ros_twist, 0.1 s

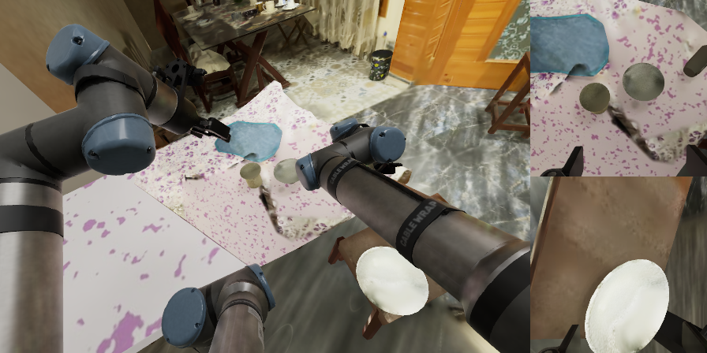R 431 -73 153, -34 -47 -82, -32 -76 57, 87. L 378 366 459, 49 0 -87, 1 -100 0, 87. Camera 70 2 785, 51 41 -75, 41 -89 -20

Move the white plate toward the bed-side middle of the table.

right_twist: {linear: {x: -0.068, y: 0.063, z: -0.139}, angular: {x: -0.46, y: 0.04, z: -0.07}}
right_gripper: {position: 0.087}
left_twist: {linear: {x: 0.000, y: 0.000, z: 0.000}, angular: {x: 0.00, y: 0.00, z: 0.00}}
left_gripper: {position: 0.087}
